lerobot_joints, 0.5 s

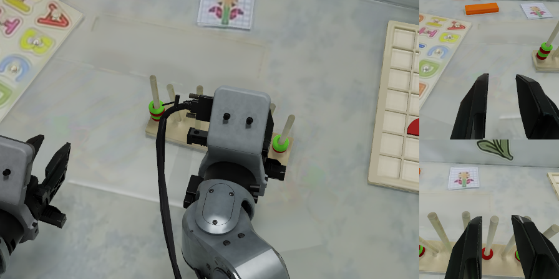R joints -45 9 19 -4 22 51 -43, 381 0 109, 91 1 -42, 2 -100 2, 25. L joints -2 17 14 -43 -19 55 -4, 294 194 86, 91 -7 -41, -7 -100 0, 25. Camera 117 -24 711, 34 9 -94, 24 -97 0
{"right_j1.pos": -44.7, "right_j2.pos": 9.4, "right_j3.pos": 19.4, "right_j4.pos": -3.9, "right_j5.pos": 22.4, "right_j6.pos": 50.8, "right_j7.pos": -43.4, "right_grip.pos": 31, "left_j1.pos": -2.2, "left_j2.pos": 16.8, "left_j3.pos": 14.3, "left_j4.pos": -43.0, "left_j5.pos": -18.7, "left_j6.pos": 54.9, "left_j7.pos": -4.4, "left_grip.pos": 31}

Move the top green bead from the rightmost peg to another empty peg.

{"right_j1.pos": -33.9, "right_j2.pos": 0.7, "right_j3.pos": 24.9, "right_j4.pos": -14.7, "right_j5.pos": 26.5, "right_j6.pos": 48.9, "right_j7.pos": -40.8, "right_grip.pos": 30, "left_j1.pos": -2.2, "left_j2.pos": 16.8, "left_j3.pos": 14.3, "left_j4.pos": -43.0, "left_j5.pos": -18.7, "left_j6.pos": 54.9, "left_j7.pos": -4.4, "left_grip.pos": 30}
